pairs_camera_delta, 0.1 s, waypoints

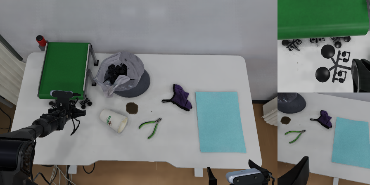R 286 235 723, -9 -45 89, 98 -18 1, 125. L -282 67 990, 3 -15 99, 100 5 -2, 4. Camera 1116, -1 -37 -93

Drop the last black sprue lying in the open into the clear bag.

R: position x=+0 y=+0 z=+0 | L: position x=+47 y=-49 z=-25 rotation rx=-0.2 ry=+1.8 rz=+3.3 grip=-4
